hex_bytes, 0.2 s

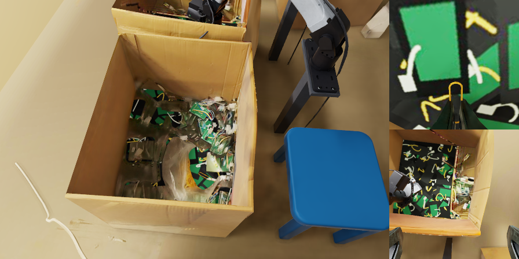R 140 284 997, -46 89 2, 7 2 100, 98. L 70 788 745, 0 100 -2, 84 1 55, 8. Camera 1014, 0 89 45, 100 0 0

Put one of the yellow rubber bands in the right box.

8008008008008008000007FC8018477FE7F9800F6C
